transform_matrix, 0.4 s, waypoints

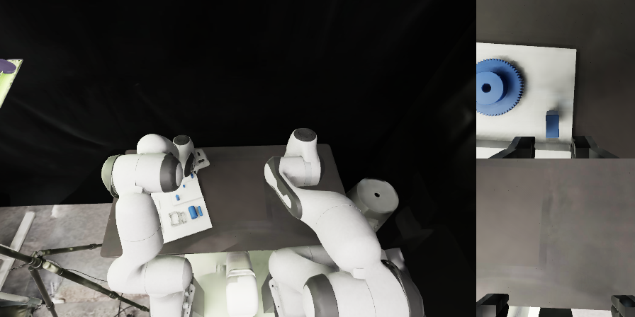R 331 -251 311, 1 -1 -100, 2 -100 1, 78. L 538 187 60, 2 -1 -100, 34 -94 1, 28. Camera -178 -7 1208, 57 -4 -82, -6 -100 1
right matrix: 1.000 0.019 0.009 0.331 0.019 -1.000 -0.006 -0.251 0.009 0.006 -1.000 0.311; gripper: 0.078
left matrix: 0.940 0.340 0.019 0.538 0.340 -0.940 -0.005 0.187 0.016 0.011 -1.000 0.060; gripper: 0.028

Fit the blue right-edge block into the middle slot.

left matrix: 0.939 0.345 0.001 0.545 0.345 -0.939 0.004 0.190 0.002 -0.003 -1.000 0.052
